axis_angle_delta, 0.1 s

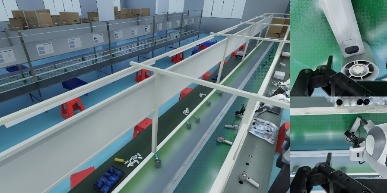R 345 -273 393, 45 1 -89, 2 100 2, 88. L 614 -234 38, 34 -31 -89, 72 69 3, 88. Camera 415 2119 1449, 54 -68 -49, -78 -62 0

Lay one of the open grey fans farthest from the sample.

left position: 1.0 -1.0 -0.1; rotation: 0.19 -0.96 0.19 2.4; gripper: 4.8
